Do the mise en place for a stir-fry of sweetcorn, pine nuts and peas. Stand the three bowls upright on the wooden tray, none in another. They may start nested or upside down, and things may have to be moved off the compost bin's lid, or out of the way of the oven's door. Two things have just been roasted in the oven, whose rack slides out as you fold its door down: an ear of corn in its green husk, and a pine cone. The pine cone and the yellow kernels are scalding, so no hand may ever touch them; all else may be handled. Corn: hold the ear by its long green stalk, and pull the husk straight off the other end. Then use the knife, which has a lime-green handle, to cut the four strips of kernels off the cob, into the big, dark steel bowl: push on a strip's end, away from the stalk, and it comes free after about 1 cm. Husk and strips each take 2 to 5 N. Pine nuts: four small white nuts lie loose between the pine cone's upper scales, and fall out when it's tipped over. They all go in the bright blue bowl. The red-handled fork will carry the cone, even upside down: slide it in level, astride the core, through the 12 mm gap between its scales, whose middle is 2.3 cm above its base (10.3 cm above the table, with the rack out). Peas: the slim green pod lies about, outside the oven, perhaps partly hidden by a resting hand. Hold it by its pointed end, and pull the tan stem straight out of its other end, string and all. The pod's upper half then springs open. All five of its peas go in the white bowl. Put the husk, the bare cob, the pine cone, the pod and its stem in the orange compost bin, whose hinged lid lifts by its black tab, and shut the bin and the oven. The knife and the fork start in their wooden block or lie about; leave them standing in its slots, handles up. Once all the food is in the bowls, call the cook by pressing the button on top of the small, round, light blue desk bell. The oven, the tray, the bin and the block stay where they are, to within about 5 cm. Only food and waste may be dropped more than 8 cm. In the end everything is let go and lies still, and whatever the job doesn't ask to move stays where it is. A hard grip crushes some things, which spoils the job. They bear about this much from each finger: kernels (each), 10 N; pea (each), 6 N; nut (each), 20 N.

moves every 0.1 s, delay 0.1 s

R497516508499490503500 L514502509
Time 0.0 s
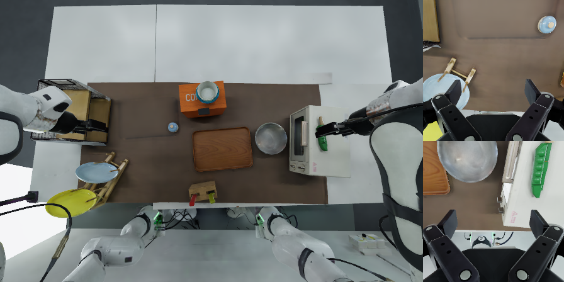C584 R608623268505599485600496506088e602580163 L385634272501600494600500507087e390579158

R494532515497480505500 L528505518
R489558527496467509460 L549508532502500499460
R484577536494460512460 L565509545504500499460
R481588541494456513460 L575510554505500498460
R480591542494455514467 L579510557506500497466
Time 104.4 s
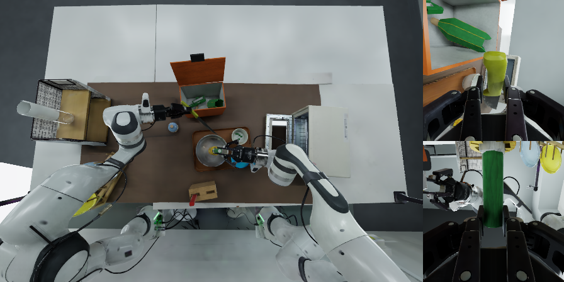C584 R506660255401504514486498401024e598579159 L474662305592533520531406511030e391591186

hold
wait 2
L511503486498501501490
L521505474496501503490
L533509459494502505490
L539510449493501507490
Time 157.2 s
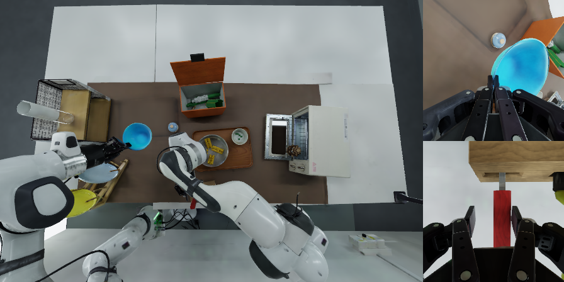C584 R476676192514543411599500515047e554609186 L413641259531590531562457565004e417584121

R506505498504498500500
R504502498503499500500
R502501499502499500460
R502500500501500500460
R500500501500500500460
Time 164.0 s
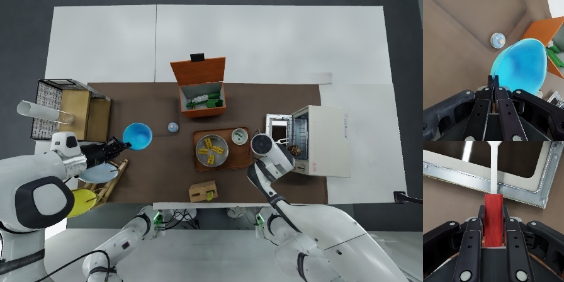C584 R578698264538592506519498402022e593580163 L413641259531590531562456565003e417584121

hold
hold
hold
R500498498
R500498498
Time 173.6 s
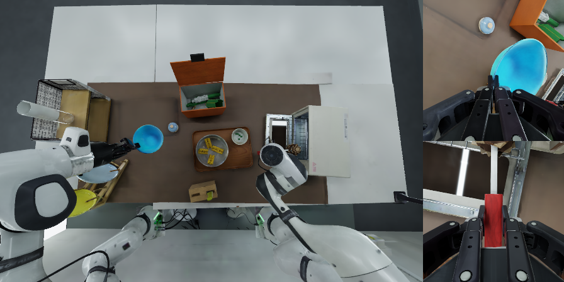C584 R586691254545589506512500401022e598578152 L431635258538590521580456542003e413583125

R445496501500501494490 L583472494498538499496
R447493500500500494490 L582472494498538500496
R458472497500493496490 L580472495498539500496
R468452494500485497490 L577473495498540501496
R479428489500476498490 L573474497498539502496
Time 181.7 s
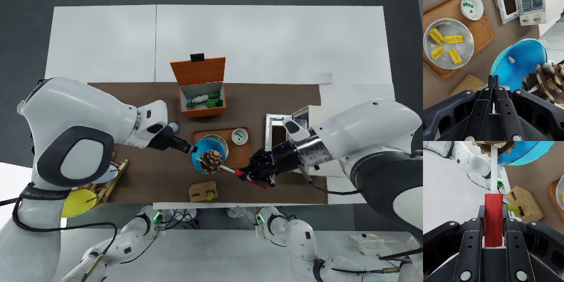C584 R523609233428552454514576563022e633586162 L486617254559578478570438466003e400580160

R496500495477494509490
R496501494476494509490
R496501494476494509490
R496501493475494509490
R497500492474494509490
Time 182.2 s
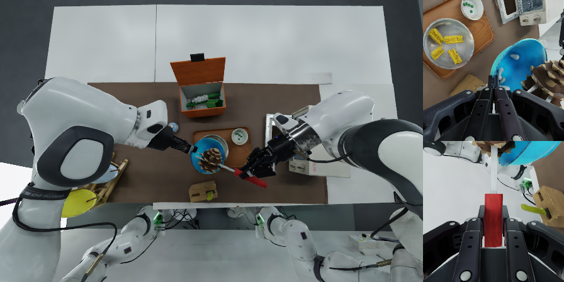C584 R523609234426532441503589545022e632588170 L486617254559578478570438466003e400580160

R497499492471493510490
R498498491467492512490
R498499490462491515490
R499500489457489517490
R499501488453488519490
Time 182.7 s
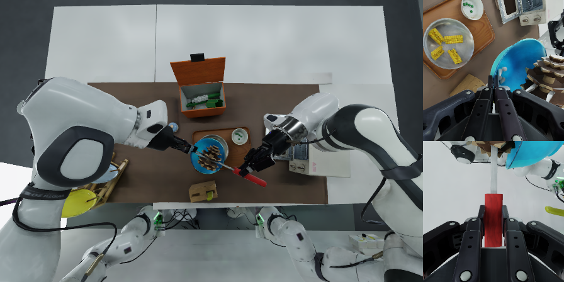C584 R523608235426500433488598514022e635595179 L486617254559578478570438466003e400580160

R500501488452487520490
R500501489451487520490
R500500489452486520490
R499500490452486520490
R498501490453486520490
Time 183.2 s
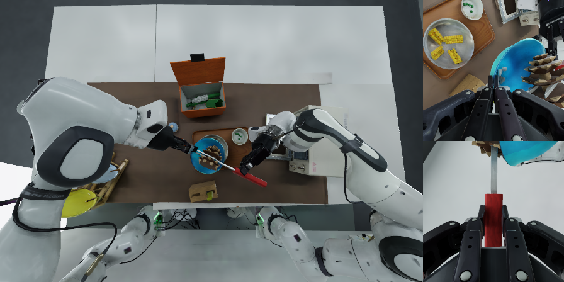C584 R523607235436451441466587464022e643607190 L486617254559578478570438466003e400580160

R497502490458487517490
R497503490463487515490
R496503491474489510490
R496503491483490506490
R495503492489491503490
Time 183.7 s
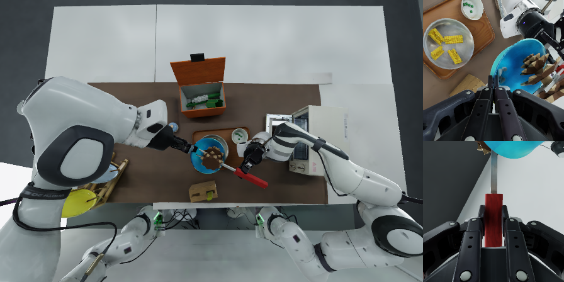C584 R524607234451423459456562435022e648618195 L486617254559578478570437466003e400580160

R493503492492492501490
R492503492493492501490
R492504491493492500490
R493503492494493501490
R496502494495496502490
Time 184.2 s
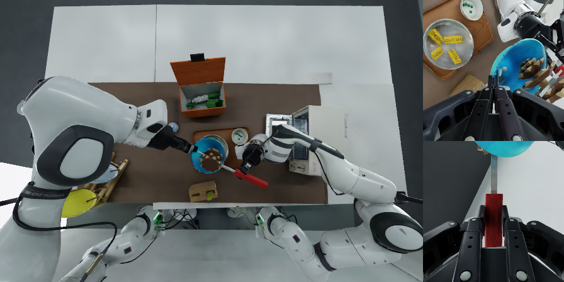C584 R523608234452422460459560431022e648620197 L486616254559578478570437465003e400580160

R499501498497498502490
hold
R503499501
R502500501
R500500499
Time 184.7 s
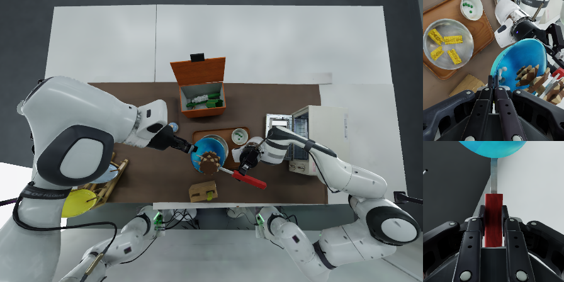C584 R523608233456419463460555427022e649624199 L486616254559578478570437465003e400580160

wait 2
R502493498510502495490
R504486496518503491490
R508479493530504486490
R510477489538505481490
R515484486543506477490
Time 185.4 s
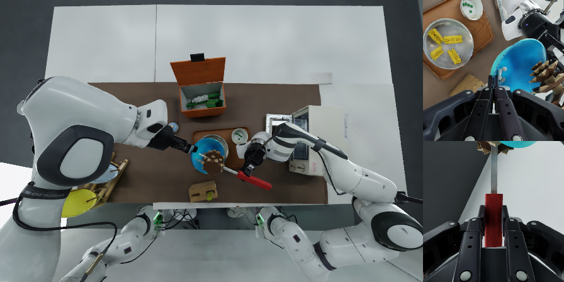C584 R526603233452426453459566437022e651621195 L486616254559578478570437466003e400580160

R518493483545507476490
R522501481546507475490
R525506480545506476490
R530509488545506476490
R534511496544506476490
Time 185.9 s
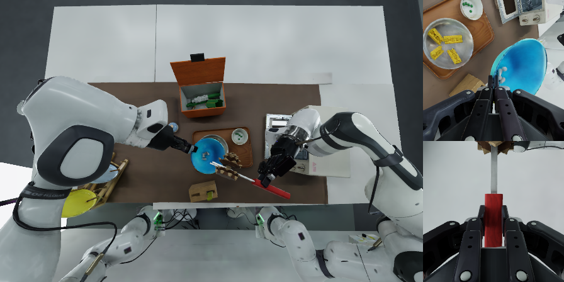C584 R536596228432472432475596486022e651606179 L486616254559578478570437466003e400580160

R543513516544506477490
R551515533545505478490
R558515546545504479490
R562514553544503478490
R562512555543503478490
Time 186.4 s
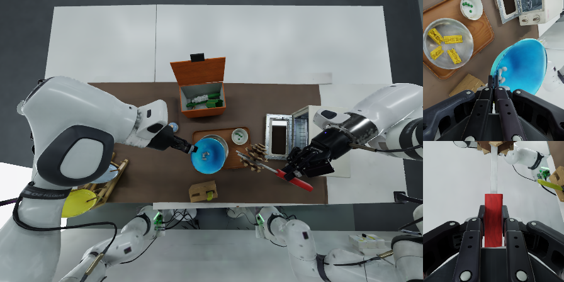C584 R555598237424527440501592540022e648597168 L486616254559578478570437466003e400580160

R561511555542503478490
R550510546535501481490
R540509536528500482490
R525509521518498486490
R514509510510498490490
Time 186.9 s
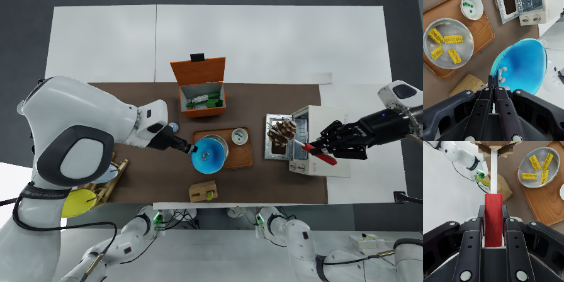C584 R576600256429564469522561576022e645595168 L486616254558578478570438466003e400580160

R506509503505497492490
R504510501503497493490
R503510500502497494490
R503509500502497494490
R503507499502497495490
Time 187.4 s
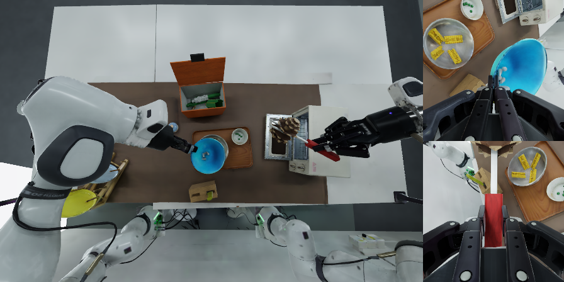C584 R577601257432567471523558578022e643593168 L486616254558578478570438466003e400580160

R501504499501498496490
hold
hold
hold
hold
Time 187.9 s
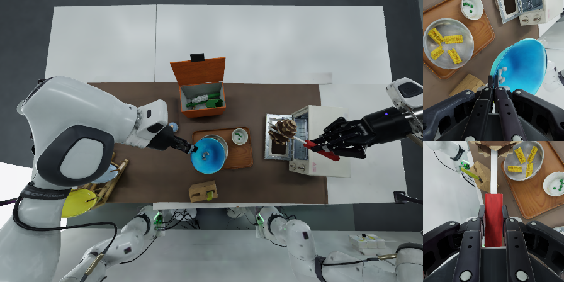C584 R577602257435571471525556579022e640592167 L486616254558578478570438466003e400580160

hold
hold
hold
hold
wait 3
L511517500501506502496
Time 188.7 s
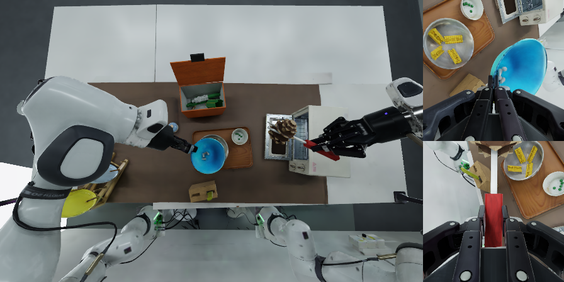C584 R577602257435570470525556579022e640592168 L486616254558578478570438466003e400581161

L521533500501511504496
L537554500502519506496
L550568503503523505496
L559575505503525504496
L561577506503525502496
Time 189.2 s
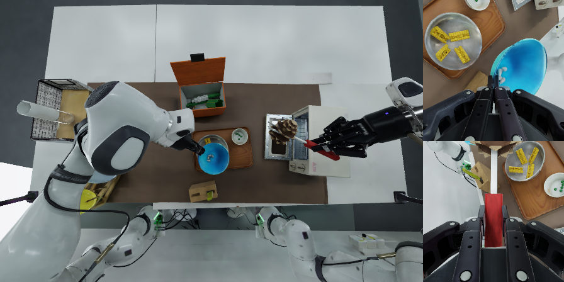C584 R577602257434569470523556579022e641592168 L494633252545585471570447453003e401584171

L561576507503524501496
L559573508503522500496
L558571508503520500496
L557569509504518499496
L556568510504516498496
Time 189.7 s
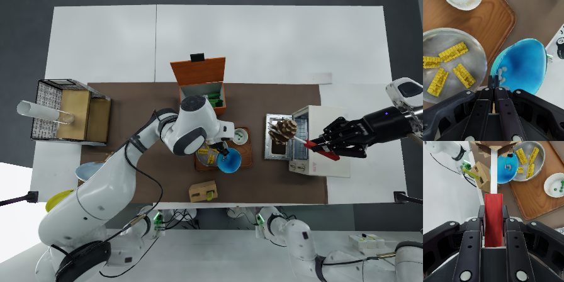C584 R577602257435569470523556579022e641592168 L515666251528588462559453434003e410600193

L556567511504514498496
L553562512503510497496
L551557513503507496496
L538545514502504495496
L526534515502503494496
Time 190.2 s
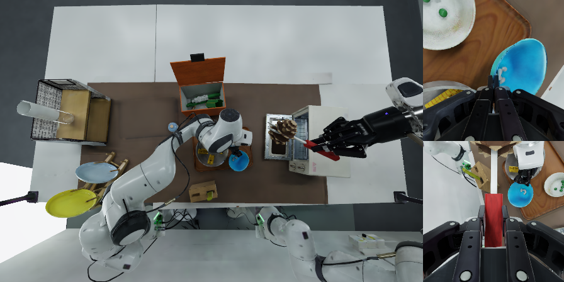C584 R577602257435570470524556579022e641592168 L534696250519590461552457426003e427620203

L513513516502502494496
L505496517502502494496
L502491516503501494496
L501496513503501495496
L501501512503502495496
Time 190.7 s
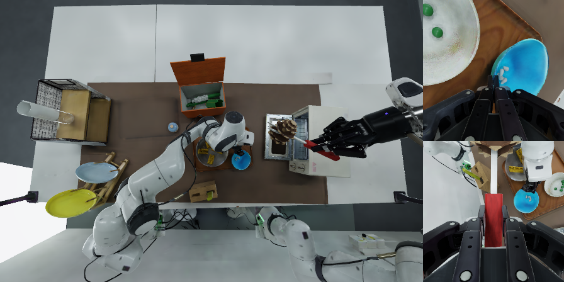C584 R577602257435570470524557579022e641592168 L538706251519590461551457426003e432628205

L501507512503502495496
L501507511503501495496
L501506511502501495496
L502505510502501495496
L502504510502501495496
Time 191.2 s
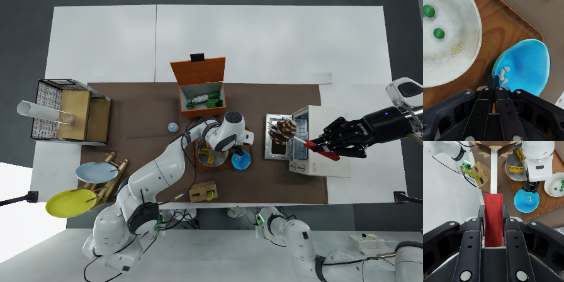C584 R577602257435570470524557579022e641592168 L538707252519590461550457425004e432629205

L502504509502501495524
L502504509502501495524
L502504509502501495524
L502500508502501495514
L500493507502501496500
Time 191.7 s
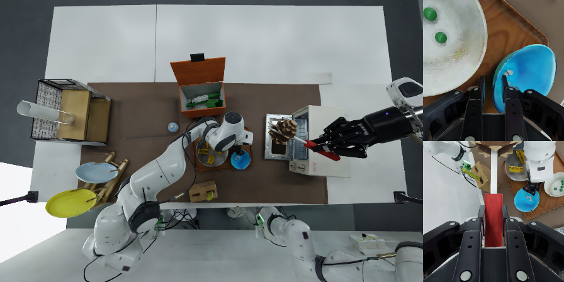C584 R577602257435570470524556579022e641592168 L539710253520590461550456425026e432630205

L497488505
L496488503
L497489500
L498492497
L499496495
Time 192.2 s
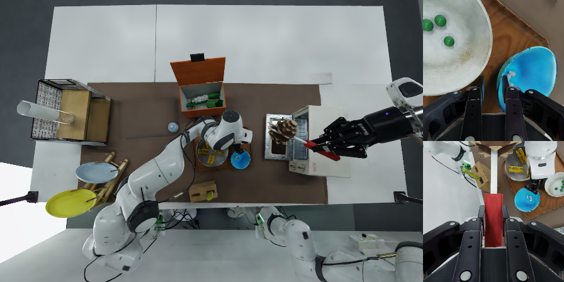C584 R577602257435570470524556579022e641592168 L539708255523590463548457424027e431629206

L500500495
L500502496
L501502498
hold
hold
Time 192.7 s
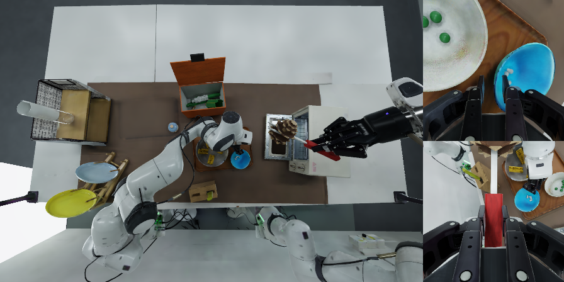C584 R577602257435570470524556579022e641592168 L538708254522590463547457423027e430628206

hold
L502499500
L502499500
hold
hold
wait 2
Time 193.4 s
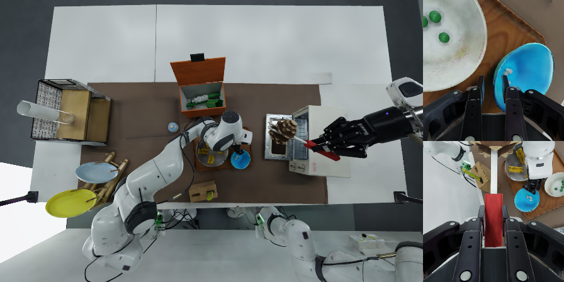C584 R577602257435570470524556579022e641592168 L539708254523590463548456424027e430628206

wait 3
L497489506
L494479510
L486469513500499501500
L479464513499498503500
R487495513500508500490 L463457513500495505500
R473490527500516500490 L449452514500493507500
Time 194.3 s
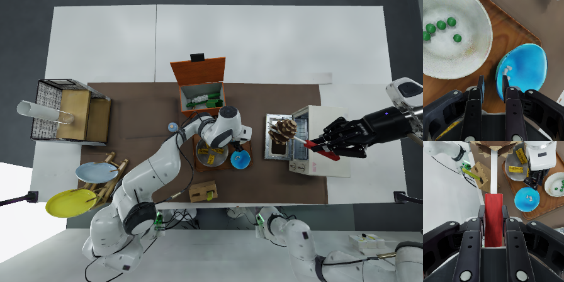C584 R577602257434570471524556579022e641592168 L536700259524590464549456425027e428626205

R453485543500526500490 L434448514501489509500
R438483552499533500490 L422447511501488510500
R426488556498537499490 L415449508502486512500
R422496556498539498490 L412452506502486513500
R421509553498539497490 L411455505502485513500
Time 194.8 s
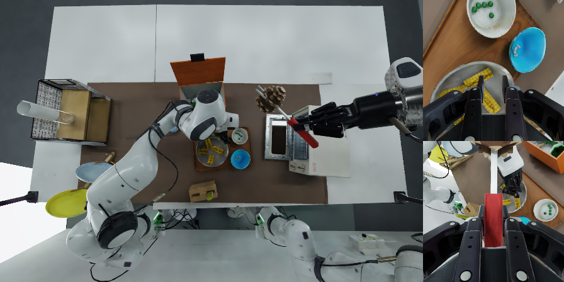C584 R554595276426567499551557564022e632588166 L512677269523592469564461433027e416611201

R422519551498539497490 L412458505502485513500
R423530548497539497490 L411461506502484513500
R424536547497538497490 L411463507502484512500
R425543543498538497490 L411465508503483512500
R426546542499538497490 L411466508503482511500
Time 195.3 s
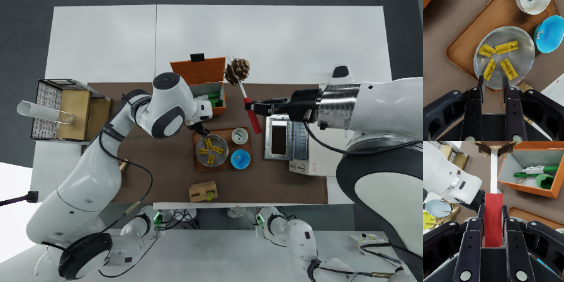C584 R525601289432568528573558536022e613581162 L485661275519595475578470444027e405598193

R426550537499537498490 L410468508503482511500
R428553535499537498490 L410469507502482511500
R430556533500536498490 L410472508502481510500
R431557532501536498490 L411475508502481510500
R432558529502534497490 L410478509503481509500
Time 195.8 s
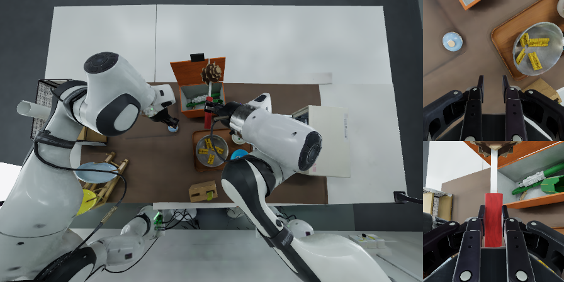C584 R494620297451570552581558499022e583582160 L453647282514598484591481462027e397590184

R431556527503533497490 L409481509503481509500
R430555522504531496490 L408484509503480510500
R430554518505530496490 L407486509503480510500
R432554514506528495490 L407489510503480510500
R434554510506527494490 L405491511503480511500
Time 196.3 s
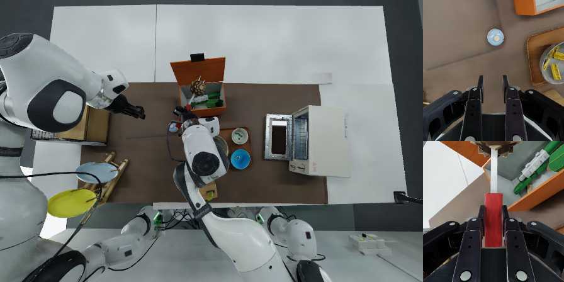C584 R469647300474572564574558465022e550599160 L421639290511599492598488484027e391587179

R444543508506522494490 L406492513504480511500
R452533508506518494490 L409492515504481510500
R469521509503511498490 L424493514504484509500
R483512510499506501490 L437494513503487508500
R493501509 L460498509502491507500
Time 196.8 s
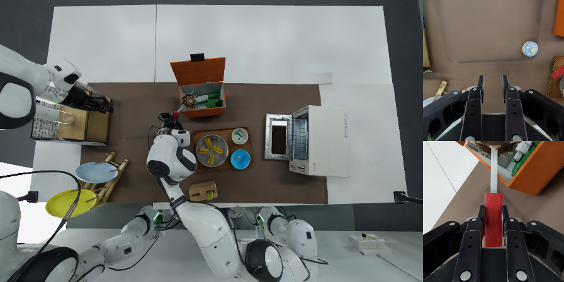C584 R452667300492572569564557448022e532621163 L389635295506600499600494507027e386587178

R495495506 L477501507501495507500
R493487502493499506490 L488503506500497506500
R491483498488499512490 L491503504500498506500
R492475498479498519490 L492503504500498505500
R496467500474497524490 L492503504500499505500
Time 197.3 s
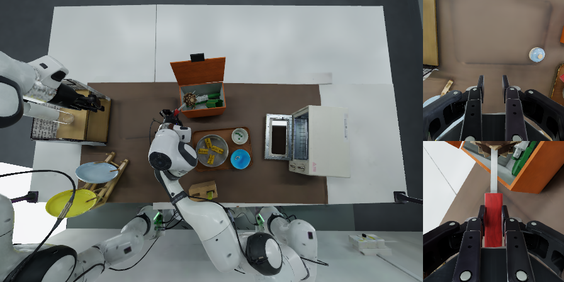C584 R452667303488576564557558442022e534621168 L383634296504600500599496512027e385587178

R500462504470496527490 L494503504500499504500
R504461508470495529490 L497502503
R505464510471495529490 L499501502
R504470511472494529490
R500478508477494524490
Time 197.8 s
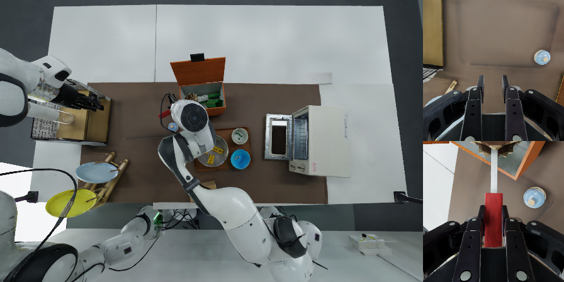C584 R456655306458585533535549420022e546614183 L382635297500600500599500513027e385587179

R496485506482494519490
R491493502490495511490
R487501499496495505490
R484506496499496501490
R484508495500496500490
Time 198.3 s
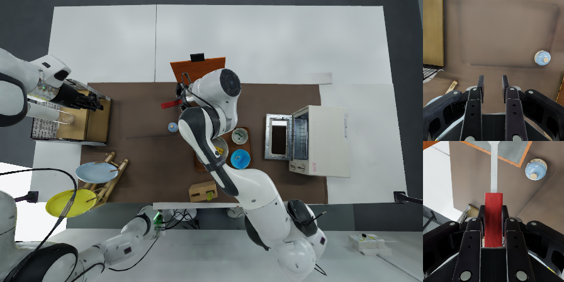C584 R460648309441579516528539412022e555616194 L381635297500600500599500513027e385587179

R486507495500496500490
R489506496500497500490
R492505498
R496503500
hold
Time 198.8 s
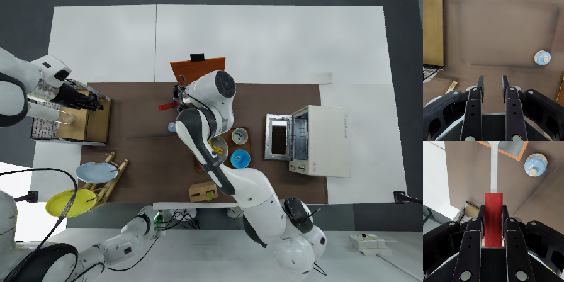C584 R456650308440579514529538412022e554618195 L381635297500600500599500513027e385587179

hold
R501498500
hold
hold
hold
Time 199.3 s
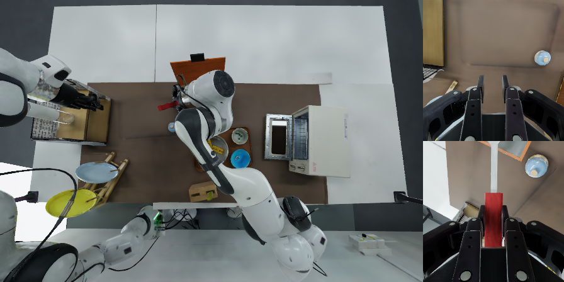C584 R456650308441579515530539413022e554620196 L381635297500600500599500513027e385587179

hold
R507485491
R514470483500499500490
R516452470507492497490
R516441458513486494490
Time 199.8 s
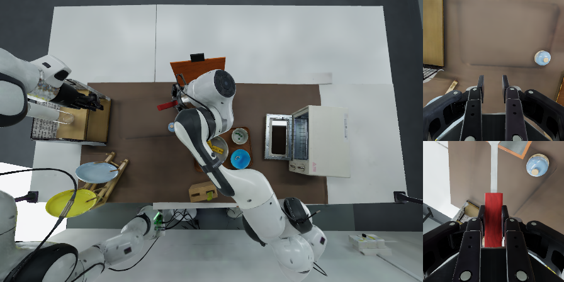C584 R456646308440579516531541414022e554617194 L381635297500600500599500513027e385587179

R510443452521478489490
R504451450527474486490
R498461453530471485490
R495467458532470485490
R496471460533469484490
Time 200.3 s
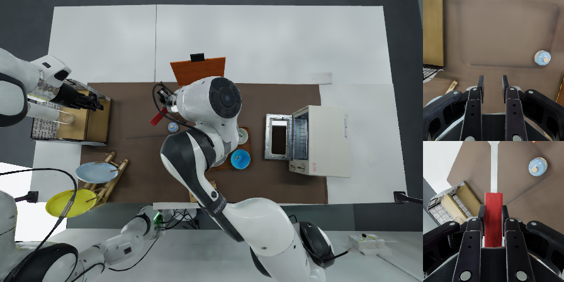C584 R455621292444579524562560449022e557602180 L381635297500600500599500513027e385587179

R497472461533469483490
R499473459533469481490
R500474458533469481490
R501476456532468480490
R502479455531468479490
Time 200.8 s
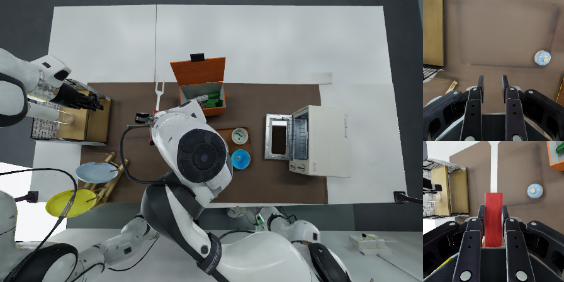C584 R452610280449578536583555499022e560594168 L381635297500600500599500513027e385587179

R504483453531468477490
R505485453531468476490
R504488451530468476490
R504489449530468475490
R504491448529468474490
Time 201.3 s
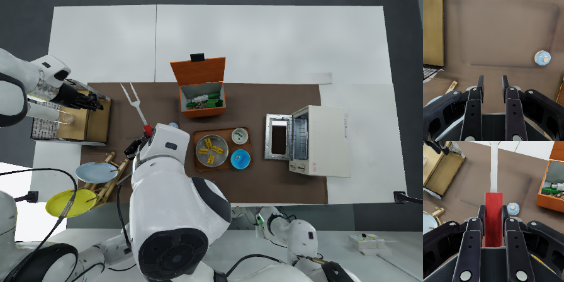C584 R451602266456576548585519548022e567586159 L381635297500600500599500513027e385587179

R504492447529468474490
R505494447528467473490 L513495507504507504500
R506496447527467472490 L527490514508514508500
R507498448526468470490 L547483527514523513540
R509500448526468469490 L560479535520529517540
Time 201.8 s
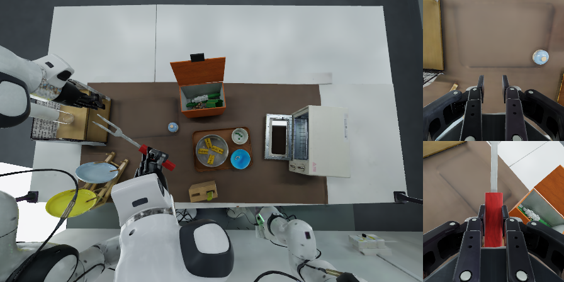C584 R452600251462571559559470575022e578582154 L386633299498600504600501505027e387587179

R511502449526469468490 L569480541523532518540
R512504449526470467490 L572483542524533518536
R514505450525471466490 L571488543525532516525
R515506450525472465490 L571492544525531513513
R516507451525472464490 L571496545526531510500
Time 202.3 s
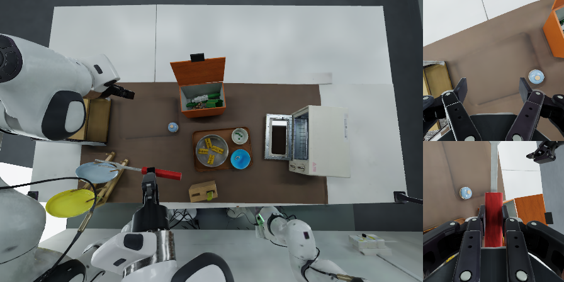C584 R455602237469566568510431572022e586579151 L414626313488593535592523469075e394585175

R516507452526472464490 L572498545527532509500
R517509453525473464490 L573501544528532506500
R519511453525473464490 L576504544529533504500
R521515453524474463490 L578509545529533501500
R523518453524474462490 L581513546528534499500
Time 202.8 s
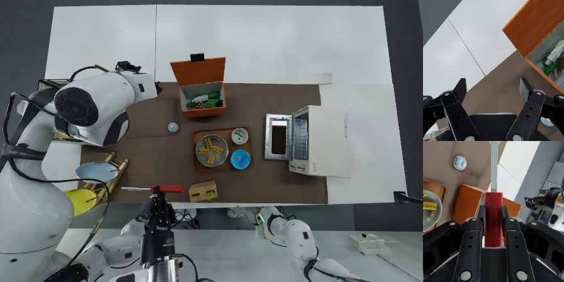C584 R459607223476560577455423545022e593578149 L441626329502574567572545447076e396586176

R525522454523475461490 L581518546527533496500
R527525455523475460490 L580521546526532494500
R529529456523477459490 L568519541521527493500
R530531456522477459490 L557514537518522492500
R530532457522478460490 L537502530512514494500
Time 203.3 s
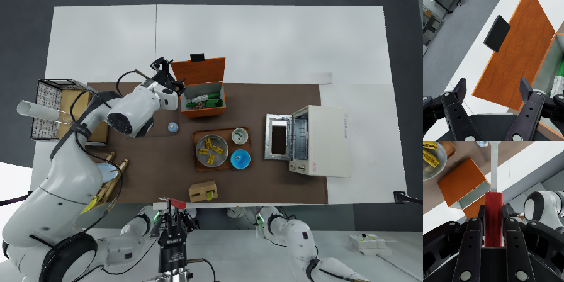C584 R469622207484551584410458509022e599577147 L469636341536550579549562439076e396594190

R529532459522478461490 L522492523508508495500
R525533466519481468490 L511486517506504496500
R520535472516484475490 L506482512505502496500
R512534481512488486490 L503484510504501497500
R506531488509491493490 L502487510503501497500
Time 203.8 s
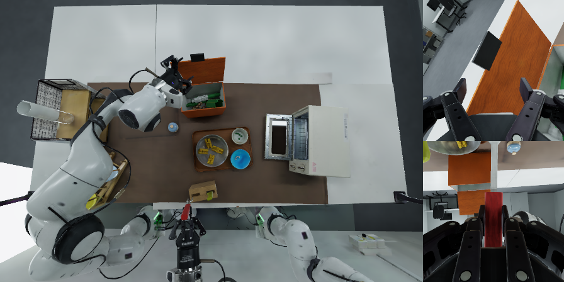C584 R477638198488544589401495489022e600577145 L474637345542546579546564438076e395601198

R501517492508493498490 L502491509502501497500
R496505493506494501490 L501496508501500497500
R492497493506494503490 L501500505
R491493493505495504490 L502502502
R490493492505495504490 L503500499
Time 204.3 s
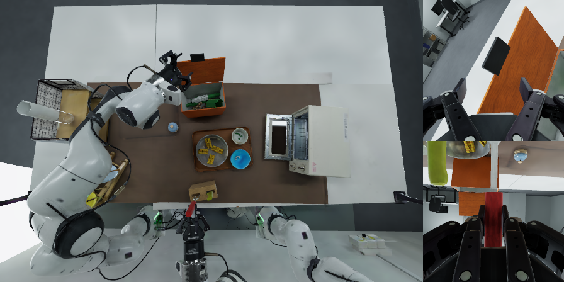C584 R480646197489543590401503487022e600577145 L474634348543543579547564440076e394602200

R491493492505495504490 L502499498
R492495493504495503490 L501498497
R496497497503497502490 L500499498
L500499498
R501498502 L500500498
